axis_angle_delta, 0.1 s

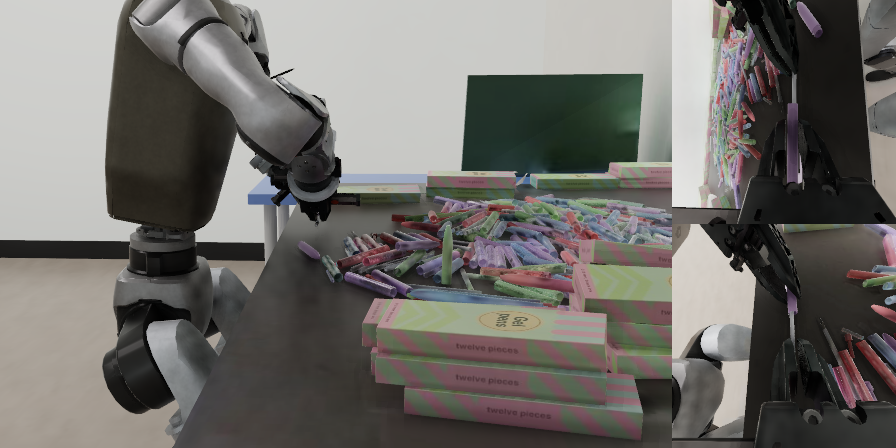R 142 68 36, 0 76 -65, 100 -1 -1, 4. L 139 132 33, 58 -55 -60, -72 1 -70, 11. Camera 231 -988 258, -6 97 -22, 100 6 -1

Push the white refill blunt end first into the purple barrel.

right position: 0.1 0.5 0.1; rotation: -0.03 0.53 -0.85 0.4; gripper: 0.0
left position: 0.0 0.0 0.0; gripper: 0.0
